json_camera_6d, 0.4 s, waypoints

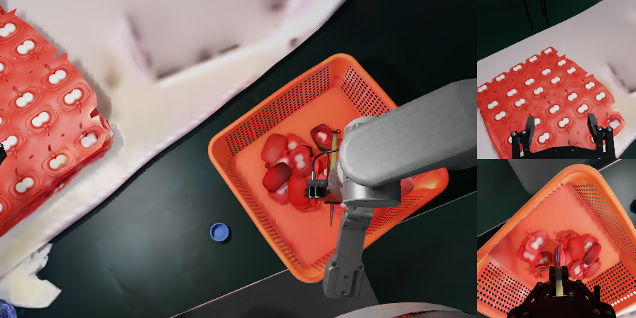R 138 56 864, 0 20 98, -100 -5 1, 8. L -347 -14 740, -13 -67 73, 99 -12 7, 71. Camera 989, 0 -21 -98
{"right": {"position": [0.138, 0.056, 0.864], "rotation": [-0.054, 0.978, -0.203, -0.999, -0.053, 0.013], "gripper": 0.008}, "left": {"position": [-0.347, -0.014, 0.740], "rotation": [-0.040, -0.728, -0.684, 0.990, -0.119, 0.069], "gripper": 0.071}}

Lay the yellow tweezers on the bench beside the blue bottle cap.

{"right": {"position": [-0.014, 0.099, 0.850], "rotation": [-0.048, 0.978, -0.201, -0.999, -0.046, 0.013], "gripper": 0.000}, "left": {"position": [-0.347, -0.014, 0.740], "rotation": [-0.040, -0.728, -0.684, 0.990, -0.119, 0.069], "gripper": 0.071}}
